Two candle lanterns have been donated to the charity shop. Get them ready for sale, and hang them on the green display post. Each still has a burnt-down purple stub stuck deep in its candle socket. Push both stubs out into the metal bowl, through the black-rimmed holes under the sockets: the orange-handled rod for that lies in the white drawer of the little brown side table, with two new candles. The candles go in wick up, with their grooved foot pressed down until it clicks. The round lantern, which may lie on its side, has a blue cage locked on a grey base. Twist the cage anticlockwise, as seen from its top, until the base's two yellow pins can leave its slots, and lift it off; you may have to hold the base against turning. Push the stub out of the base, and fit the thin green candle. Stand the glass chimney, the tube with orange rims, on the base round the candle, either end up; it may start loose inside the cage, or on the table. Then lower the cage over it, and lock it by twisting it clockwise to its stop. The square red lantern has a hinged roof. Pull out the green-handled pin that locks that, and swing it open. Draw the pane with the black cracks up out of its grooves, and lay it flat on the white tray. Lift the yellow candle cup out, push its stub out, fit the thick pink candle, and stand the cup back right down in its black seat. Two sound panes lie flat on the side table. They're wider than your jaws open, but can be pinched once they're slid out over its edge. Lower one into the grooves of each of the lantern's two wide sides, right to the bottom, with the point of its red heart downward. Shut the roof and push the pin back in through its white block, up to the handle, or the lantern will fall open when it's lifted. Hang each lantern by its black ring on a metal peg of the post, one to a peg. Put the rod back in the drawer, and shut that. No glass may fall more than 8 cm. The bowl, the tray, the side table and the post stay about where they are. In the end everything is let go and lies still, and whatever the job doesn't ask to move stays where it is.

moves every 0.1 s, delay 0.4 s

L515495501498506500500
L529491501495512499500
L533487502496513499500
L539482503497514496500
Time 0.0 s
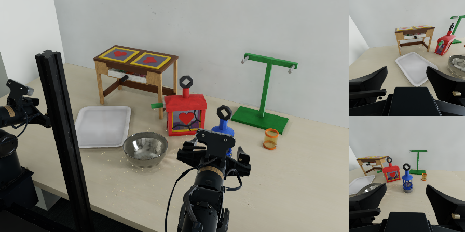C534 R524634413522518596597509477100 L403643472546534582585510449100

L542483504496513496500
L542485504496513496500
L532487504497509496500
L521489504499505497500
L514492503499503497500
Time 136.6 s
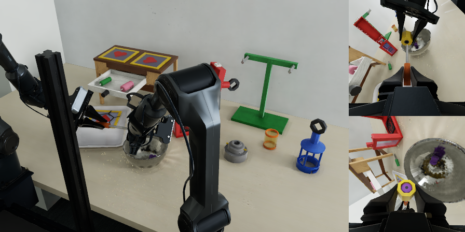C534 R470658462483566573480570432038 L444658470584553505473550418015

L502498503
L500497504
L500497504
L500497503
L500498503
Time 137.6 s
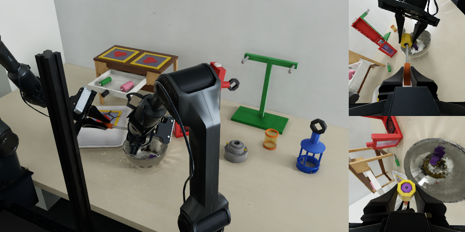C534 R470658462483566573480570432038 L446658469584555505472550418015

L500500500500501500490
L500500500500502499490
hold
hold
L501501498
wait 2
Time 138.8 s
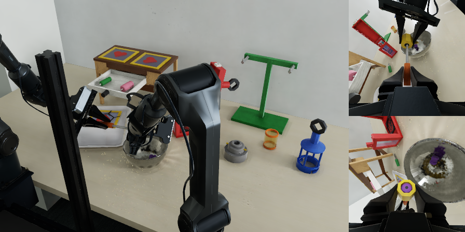C534 R470658462483566573480570432038 L446658469584554504471551419015

hold
hold
hold
hold
hold
hold
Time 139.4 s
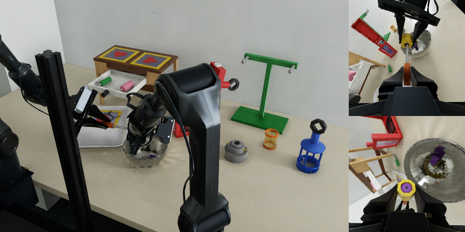C534 R470658462483566573480570432038 L446658469583555504471551419015

hold
hold
hold
L501499499
L503499498
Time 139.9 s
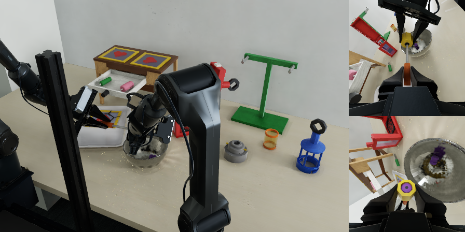C534 R470658462483566573480570432038 L446658470583556505471551419015

L504499498
L504499498
L505499499
L506498499
L505497499
R499498501 L504497499
R498498501 L503497499
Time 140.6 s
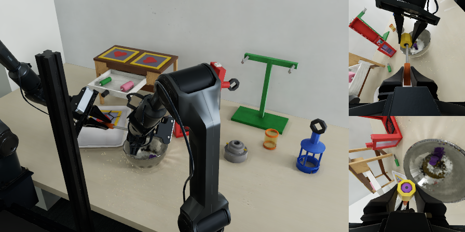C534 R470659462483567573480570431038 L447658469582557505469551420015

R499498501 L503496499
R499498501 L503496499
R498498501 L503496499
R499499501 L503497499
L503497499
L503497499
R498500500 L502498499
R498500500 L502498499
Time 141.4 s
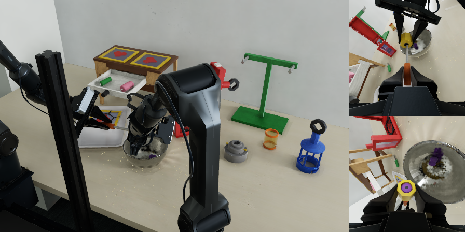C534 R470659462483567573480570431038 L447658469582558506470551419015

R498500500 L502498499
R498500500 L502498499
R498500500 L502498499
R498500499 L501498499
R498500499 L501499499
R498500499 L501499498
L501499498
L501499499
L501499499
L499500500
L497500502
L495501504
L495502504
R502502500 L494504503
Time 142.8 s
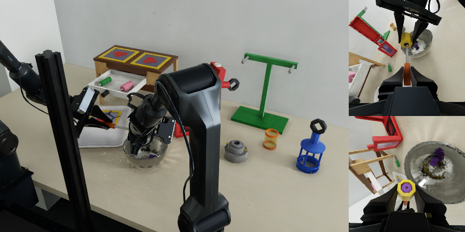C534 R471658462484566573479570432038 L448658469582557506471551419015

R508505500 L492507506501499504490
R508505500 L493507506501499504490
R507505500 L493507506501499504490
R507504500 L493507506501498504490
R506504500 L494507505501498504490
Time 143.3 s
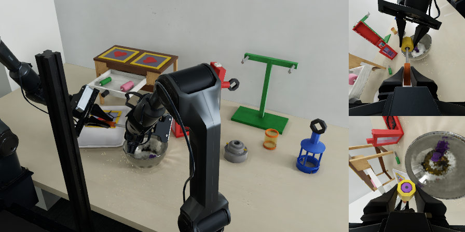C534 R468657462481566573480570432038 L448656468584553503471551419015

R505504499 L495507504501498503490
R504503500 L496506503501498503490
R502502500 L496505503
L497504502
L498503501
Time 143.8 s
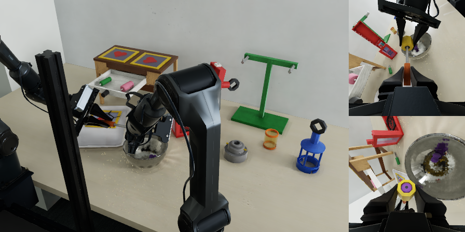C534 R469658462482566573480570432038 L448656469584554503470551420015

L499502500
R499497501
R499497501
R499498501
R499498501
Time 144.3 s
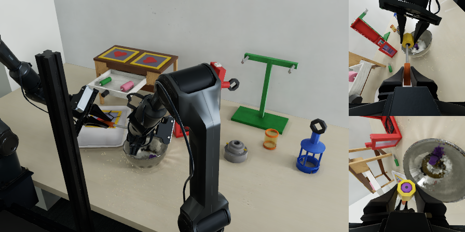C534 R470659462483567572480570431038 L447657470583556504470551420015

R500498501
R500498501
R500498501 L499500498
R500498501 L497501496500499499490
L498501497
L499499498
L500497500
L501497500
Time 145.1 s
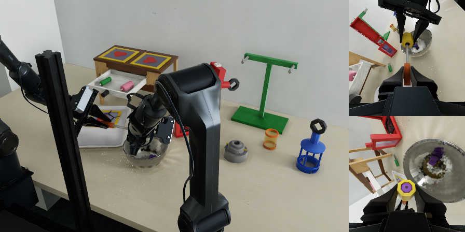C534 R470659462483567573480570431038 L446658469582556505470551419015

L501497500
L501497500
L501497500
L501498500
hold
hold
